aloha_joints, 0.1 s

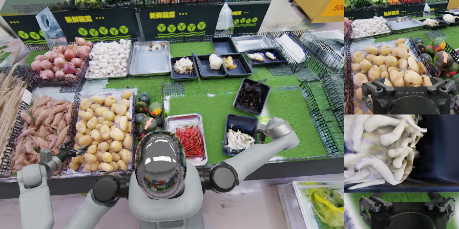R joints -149 -28 44 53 44 16 -35, 373 -700 -48, 12 -2 -99, 94 -32 12, 102. L joints 142 -53 -113 -121 -53 35 51, 297 474 285, 76 -29 -58, -35 -94 1, 102. Camera -145 -23 1237, 53 -3 -85, -7 -100 -1
[2.487, -0.932, -1.981, -2.107, -0.924, 0.608, 0.897, 1.00, -2.607, -0.482, 0.767, 0.925, 0.766, 0.280, -0.614, 1.00]

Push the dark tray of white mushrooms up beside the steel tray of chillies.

[2.487, -0.932, -1.981, -2.107, -0.924, 0.608, 0.897, 1.00, -2.529, -0.474, 0.742, 1.046, 0.718, 0.231, -0.578, 1.00]
